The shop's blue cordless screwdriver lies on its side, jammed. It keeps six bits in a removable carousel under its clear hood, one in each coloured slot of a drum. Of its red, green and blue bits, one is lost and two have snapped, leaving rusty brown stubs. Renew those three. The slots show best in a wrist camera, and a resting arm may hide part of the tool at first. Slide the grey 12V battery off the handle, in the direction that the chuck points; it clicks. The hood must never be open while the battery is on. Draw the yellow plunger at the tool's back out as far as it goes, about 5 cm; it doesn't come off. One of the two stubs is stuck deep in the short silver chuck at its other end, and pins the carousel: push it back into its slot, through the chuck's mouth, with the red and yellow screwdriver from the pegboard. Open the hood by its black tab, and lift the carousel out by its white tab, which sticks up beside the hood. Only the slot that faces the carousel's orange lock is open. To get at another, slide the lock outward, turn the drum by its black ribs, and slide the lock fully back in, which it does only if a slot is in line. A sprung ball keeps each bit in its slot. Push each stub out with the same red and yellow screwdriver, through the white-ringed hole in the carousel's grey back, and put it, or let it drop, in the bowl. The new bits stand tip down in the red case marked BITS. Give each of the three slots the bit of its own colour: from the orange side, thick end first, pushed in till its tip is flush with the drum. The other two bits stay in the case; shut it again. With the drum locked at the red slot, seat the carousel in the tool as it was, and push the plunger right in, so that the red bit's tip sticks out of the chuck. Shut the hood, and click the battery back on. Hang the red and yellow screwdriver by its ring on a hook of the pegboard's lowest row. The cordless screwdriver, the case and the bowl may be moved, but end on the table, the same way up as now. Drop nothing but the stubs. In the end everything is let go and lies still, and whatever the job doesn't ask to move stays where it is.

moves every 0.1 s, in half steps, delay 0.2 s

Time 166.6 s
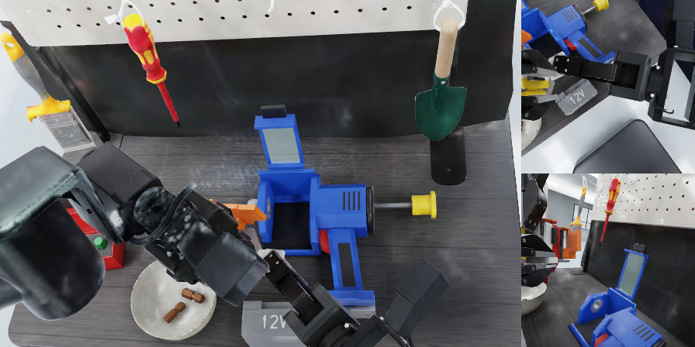C557 R474673324440518578527596499007e557615231 L466664316527596499435518426022e375605279

L483504496510532501500
L482506498510532501500
L482506500508532501500
L482506502508532501500
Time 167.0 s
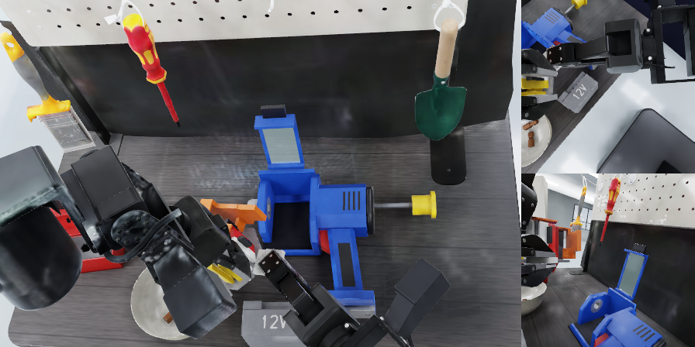C557 R474673324440518578527596499007e557615231 L463665315528596499418523447022e371601280

L480506502510532501500
L482504502508526501500
L486504503506518501500
L492502505504508502500
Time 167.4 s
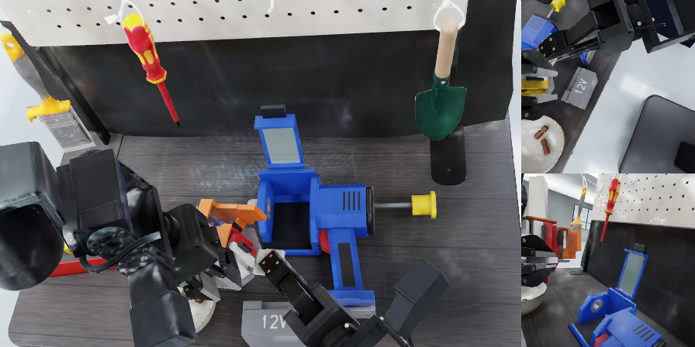C557 R474673324440518578527596499007e557615231 L461666314528596498409526468022e368598281

L494502505
L490476503
L486450503
L500458516498486500500
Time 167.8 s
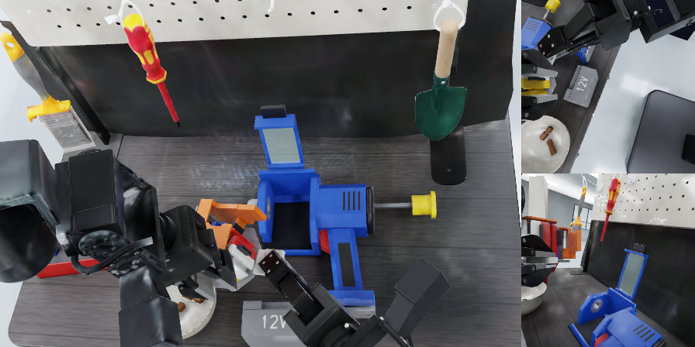C557 R474673324440518578527596499007e557615231 L459665314527596498407525472022e368597281

L512480523494472499500
L520494518492468499500e522524496
L520496516490468501500e526526495
L522496518490468499500
